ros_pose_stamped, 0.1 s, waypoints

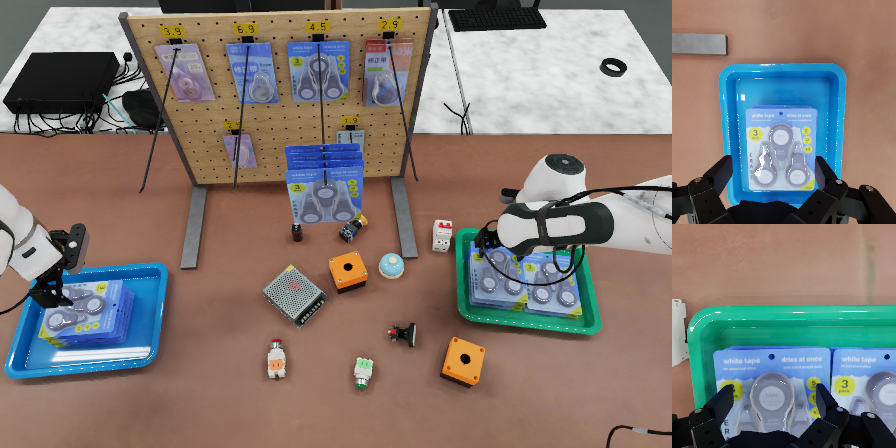R 528 -416 51, -2 0 -100, -10 -99 0, 89. L 384 545 186, 0 0 -100, -100 -8 0, 89. Camera -4 -2 1010, 55 0 -84, 0 -100 0
right_pose: {position: {x: 0.5276, y: -0.4156, z: 0.0508}, orientation: {x: 0.999, y: -0.052, z: -0.010, w: 0.001}}
right_gripper: {position: 0.0891}
left_pose: {position: {x: 0.3841, y: 0.5449, z: 0.1858}, orientation: {x: 0.735, y: -0.678, z: 0.001, w: 0.002}}
left_gripper: {position: 0.0889}

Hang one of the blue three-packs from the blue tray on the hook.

right_pose: {position: {x: 0.5319, y: -0.4148, z: 0.0518}, orientation: {x: 0.999, y: -0.051, z: 0.000, w: -0.001}}
right_gripper: {position: 0.0854}
left_pose: {position: {x: 0.3840, y: 0.5449, z: 0.1858}, orientation: {x: 0.734, y: -0.679, z: -0.001, w: 0.001}}
left_gripper: {position: 0.0888}
